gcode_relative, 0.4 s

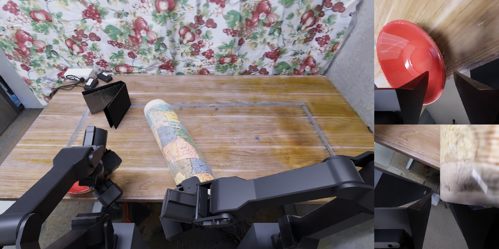R 79 10 59, 34 24 -91, 43 -90 -8, 33. L 173 313 54, 26 31 -91, -57 -72 -40, 40. Camera -142 15 651, 69 1 -72, 0 -100 -1

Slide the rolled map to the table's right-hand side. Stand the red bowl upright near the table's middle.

T1 G91 G1 X0.1 Y-0.3 Z-1.1 A0.0 B0.3 C0.2 S0.0
T2 G91 G1 X-0.8 Y-0.2 Z-1.3 A-0.1 B-0.2 C0.0 S0.0
